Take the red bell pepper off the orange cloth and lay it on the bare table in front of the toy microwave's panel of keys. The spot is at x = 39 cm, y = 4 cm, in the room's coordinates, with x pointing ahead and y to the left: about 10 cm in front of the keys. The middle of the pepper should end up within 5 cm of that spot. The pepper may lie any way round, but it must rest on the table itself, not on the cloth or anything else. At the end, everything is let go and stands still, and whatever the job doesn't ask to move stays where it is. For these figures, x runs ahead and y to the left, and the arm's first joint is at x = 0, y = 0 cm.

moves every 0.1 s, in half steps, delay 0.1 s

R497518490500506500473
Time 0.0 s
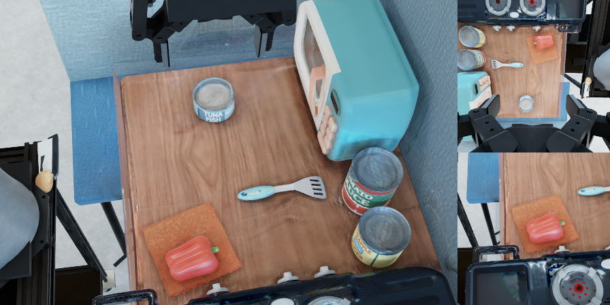C561 R496613346496600498401496484085e381531328

R492534479500512500473
R487560465498524500477
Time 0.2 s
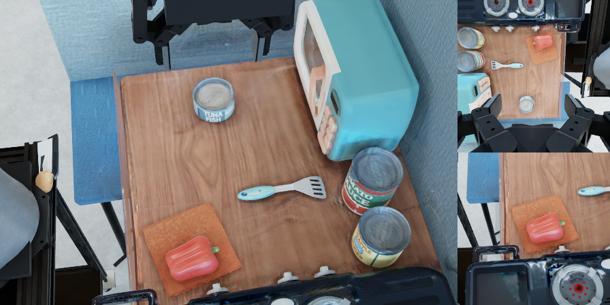C561 R496615344496600498401495487076e381531328

R485570459498532500487
R486578457498542502500
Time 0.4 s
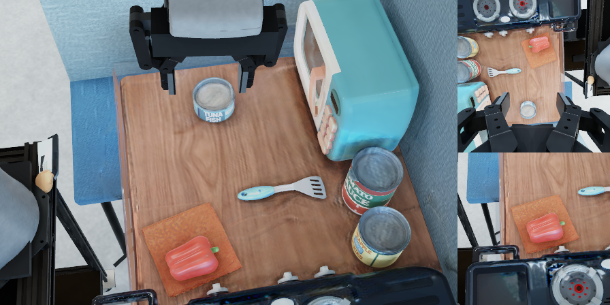C561 R494621341495600498400495497059e381531330

R488582457498548502500
R489582461498552502500
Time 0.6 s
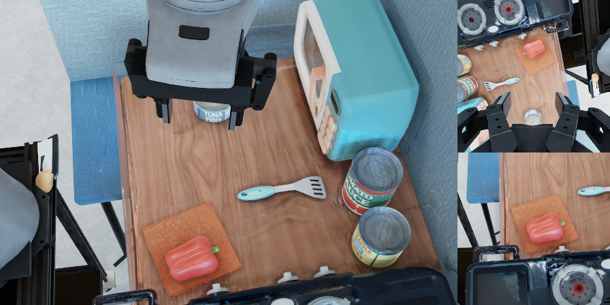C561 R492630336494600498401494514058e381531332

R489582465496556502500
R489580467496558502500
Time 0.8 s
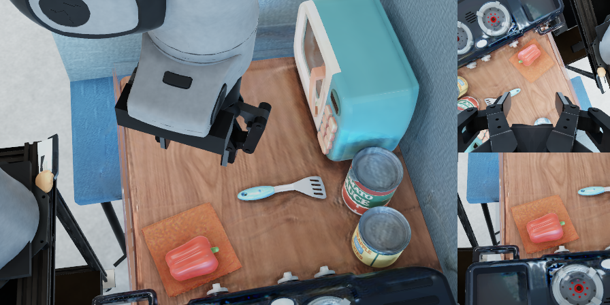C561 R491638332493600499406494534058e385529334

R491578467496556502500
R493580469498556502500
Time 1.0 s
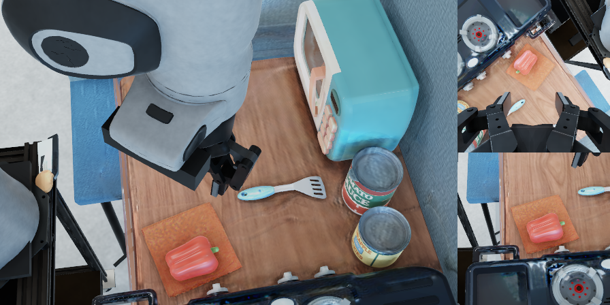C561 R490646328492600499416493553058e389528336

R492582471498556502500
R492586473498556502500
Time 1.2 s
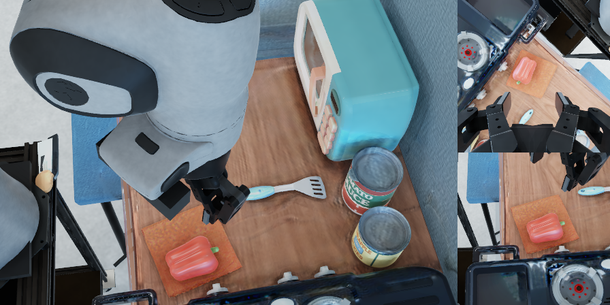C561 R489654325491600500429493570058e396525337

R492588475496554502500
R494582479496544502500
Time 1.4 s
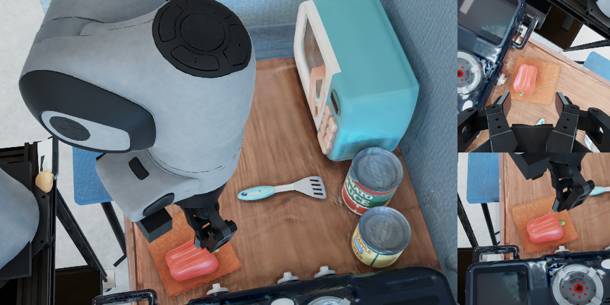C561 R487663322490600502445493583058e406524337

R498574482498534502500
R499554486500522502500
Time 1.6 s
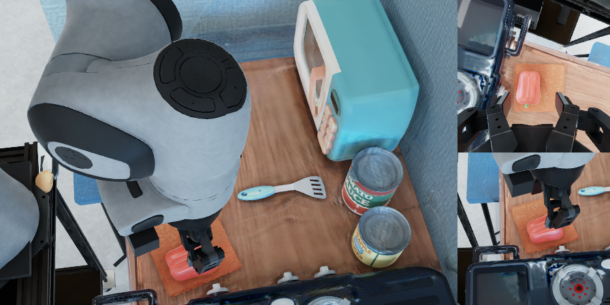C561 R486672320490599502459494591058e417523335

R501540490500514500500
R502516498498506500500
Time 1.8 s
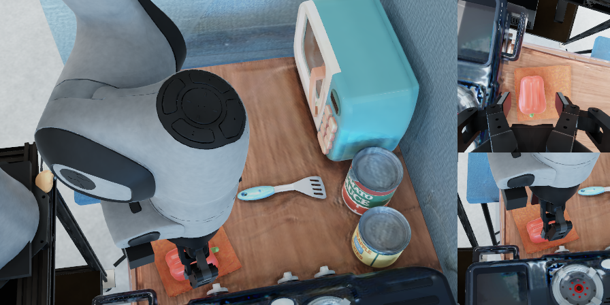C561 R486677319489599503466494594058e425523333

R502504500
hold
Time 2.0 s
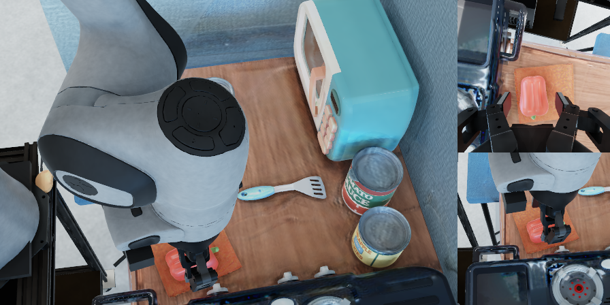C561 R486678319490599502467494594058e427523332

hold
hold
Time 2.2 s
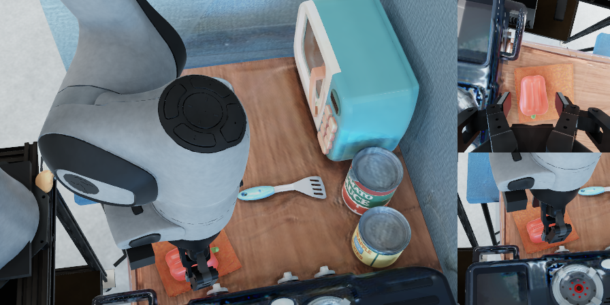C561 R486678319490599502467494594058e427523332

hold
R502514504500498500500
R505528508500496498500
R503546506
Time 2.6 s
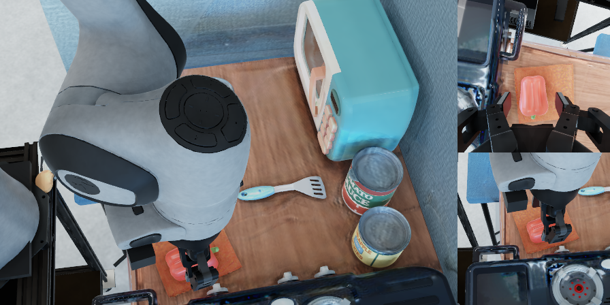C561 R487679319490599502466495594058e429523332

R500552502
R498548500
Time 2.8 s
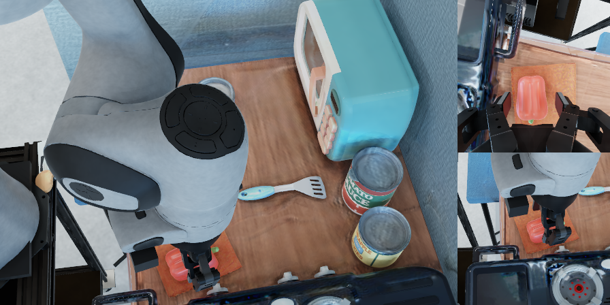C561 R487684320490599502465495594058e436525330

R498542500
R500528500
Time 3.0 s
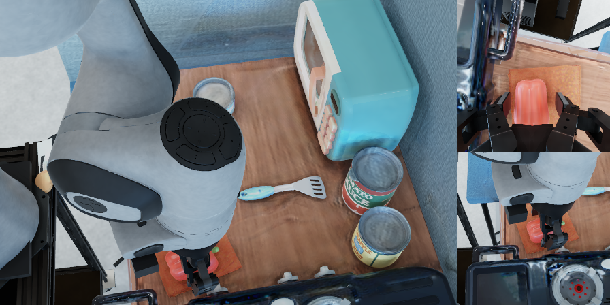C561 R486689320490599502465495594058e442527327

R500516500
R502506500500500500460
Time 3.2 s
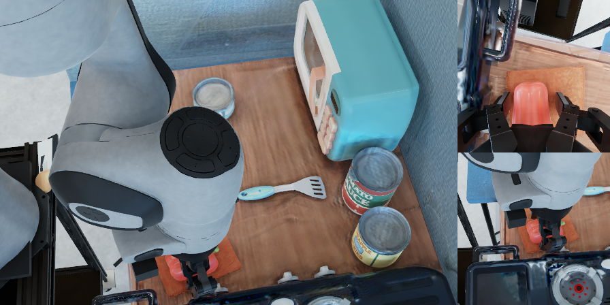C561 R486692320490599502465495594058e446528326

R500502500500500500460
R500502500500500500460
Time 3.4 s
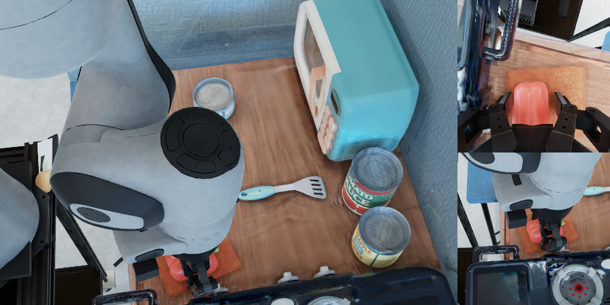C561 R486692320490600502465495594049e446528326

R498504500500500500460
R496504502500500500461
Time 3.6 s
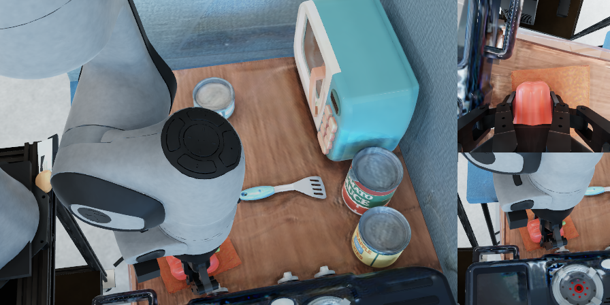C561 R487691320491600502465495594039e446528326

R496504502500500502461
R496504504500500502462
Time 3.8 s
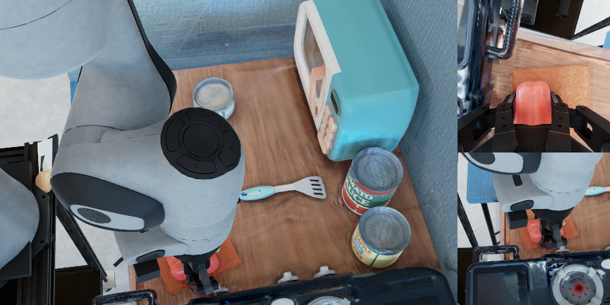C561 R487691320491600502465495594038e446528326

R496504504
R496504502
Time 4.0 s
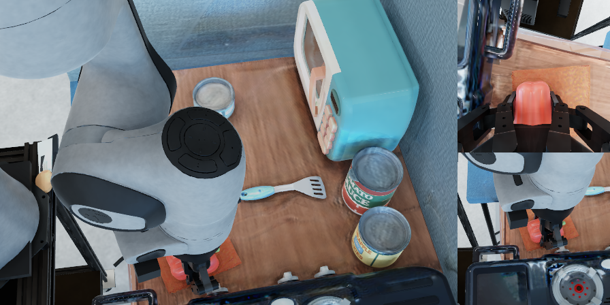C561 R487691320491600502465495594038e446528326

R496504502
R496504502
R496504502
R496504502
R496504502
R496504502
R497478506
R501452510
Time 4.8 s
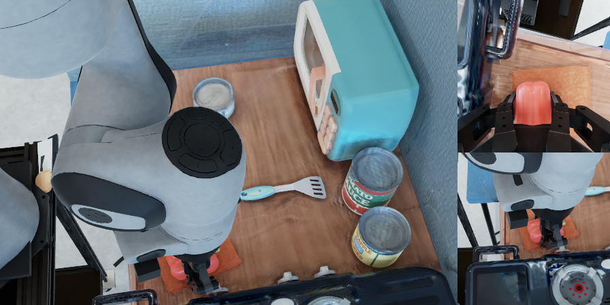C561 R487691320490600502465495594038e445528326

R516436529
R524444546
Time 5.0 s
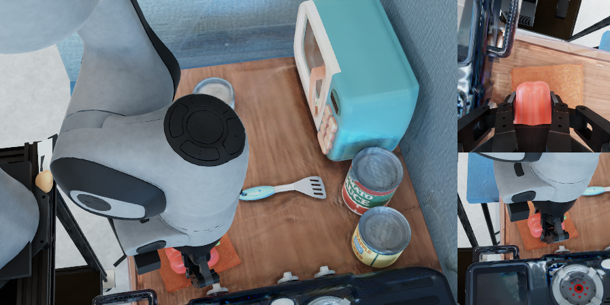C561 R487686321490599502465495594038e439526329

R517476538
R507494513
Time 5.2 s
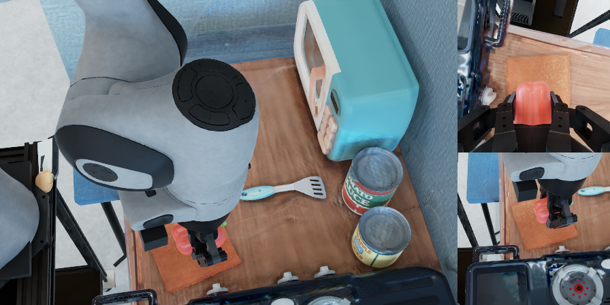C561 R489681326490599502465495594034e433524332

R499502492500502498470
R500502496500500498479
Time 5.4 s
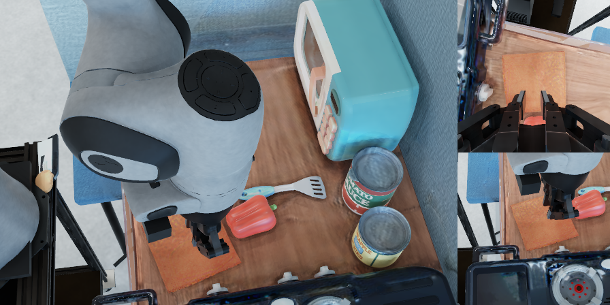C561 R490681327490599502466495594017e432524333

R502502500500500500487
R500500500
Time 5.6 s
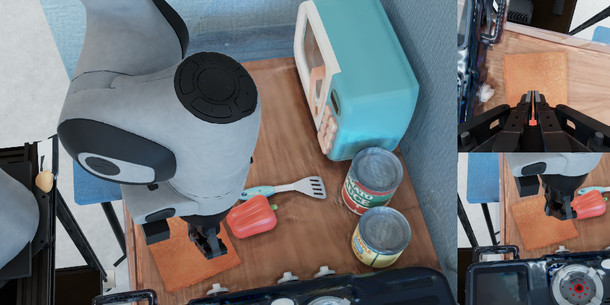C561 R490681326490600502466495594002e432524333

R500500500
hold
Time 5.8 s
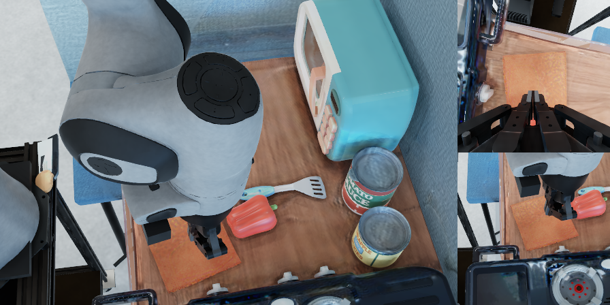C561 R490681327490599502466495594001e432524333

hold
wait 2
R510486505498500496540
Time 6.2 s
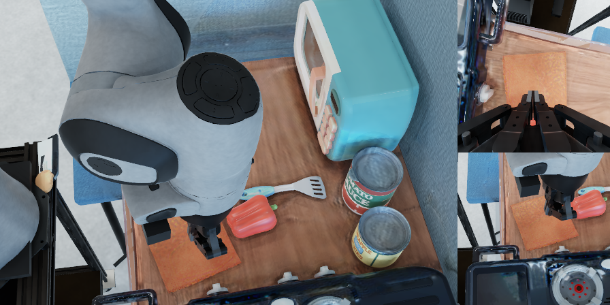C561 R490681327490599502466495594001e432524333

R521470510499498494540
R548472524499498490540
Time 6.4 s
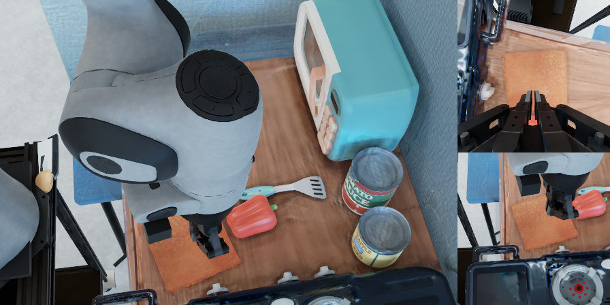C561 R491679327492600501465496594009e431524333

R569484536499500490540
R581504539499500492540
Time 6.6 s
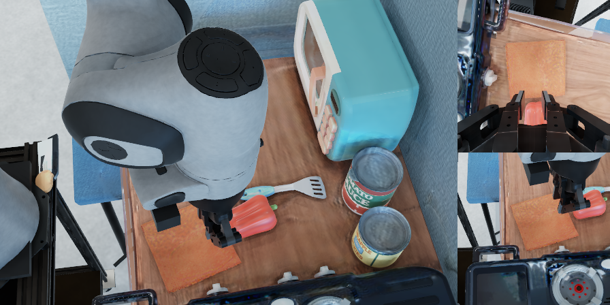C561 R496676329496600500465498594028e429523334

R573512534499498494540
R554510523500498496540
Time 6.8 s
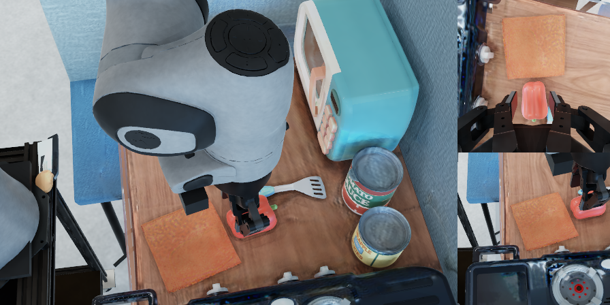C561 R505676333499600500464500593047e434524334

R539508517500500498533
R517504509500500500524
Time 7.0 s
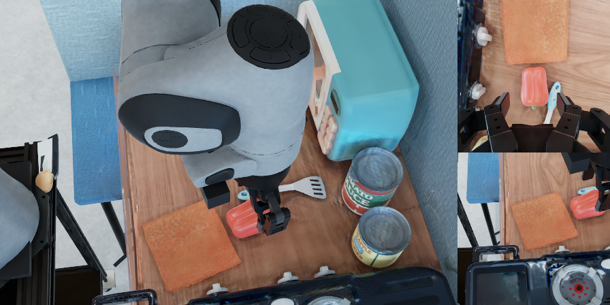C561 R510677336500600500464500593066e439526333

R506502504500500502514
hold
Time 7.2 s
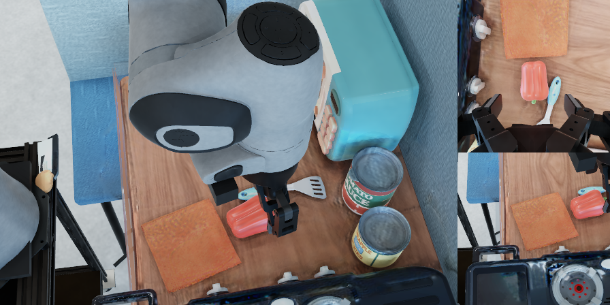C561 R511678336500600500464500593082e440526333

hold
hold
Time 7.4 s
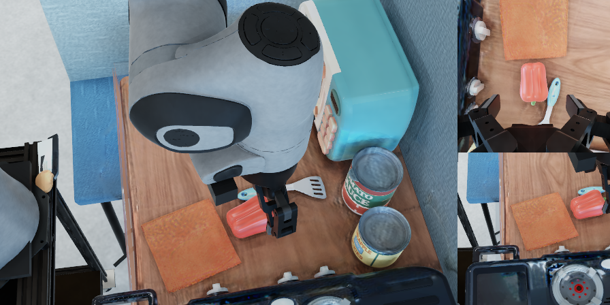C561 R511678336500600500464500593085e440526333

hold
hold
R500518502500496500500
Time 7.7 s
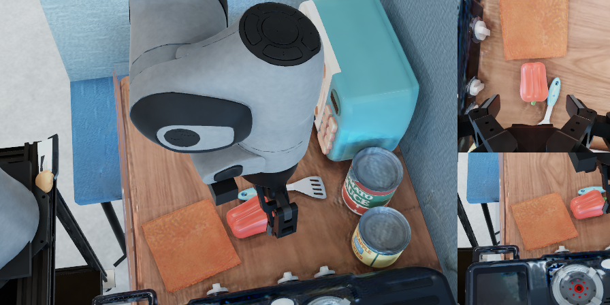C561 R511678336500600500464500593085e441526333

R500536502500492500500
R500552502500492498500
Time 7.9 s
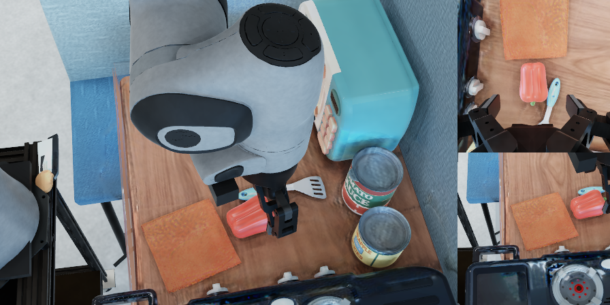C561 R511679337500600500462500593085e442527332

R504552498
R504536500500498500487
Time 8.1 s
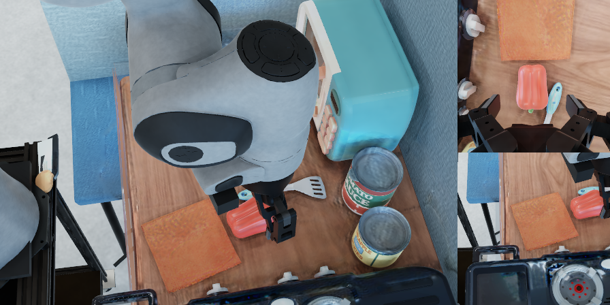C561 R511685337500600500460500592085e448529331

R504524502500500500487
R502508500498500500460
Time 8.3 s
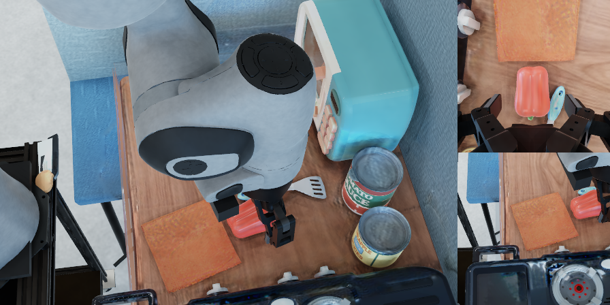C561 R511688337500600500460499591076e452531330

R500504498498500500460
R498502502500500500460
